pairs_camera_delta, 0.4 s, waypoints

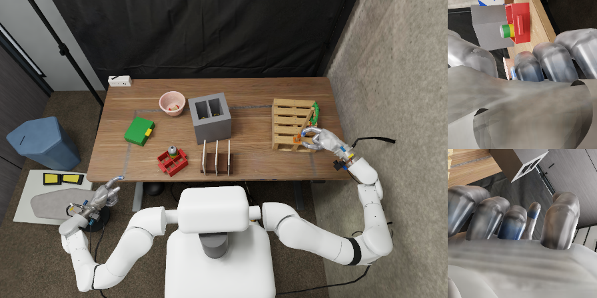R 343 -42 1146, -96 11 25, -3 85 -52, 27, tips -47 -151 218, -48 -197 219, -19 -163 137, 2 -167 131, 22 -172 125. L -498 180 1289, 96 -28 6, -16 -35 92, 91, tips -54 115 214, -58 225 215, -11 152 136, 10 155 132, 31 158 127. Camera 1350, -1 -46 -89

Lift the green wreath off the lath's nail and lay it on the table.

R: position x=+71 y=-21 z=+2 rotation rx=-13.3 ry=-12.2 rz=+18.1 grip=+2 ring ring_x=+0 ring_y=+0 ring_z=+0 | L: position x=+0 y=+0 z=+0 grip=+1 thumb thumb_x=+0 thumb_y=+0 thumb_z=+0 index index_x=+0 index_y=+0 index_z=+0
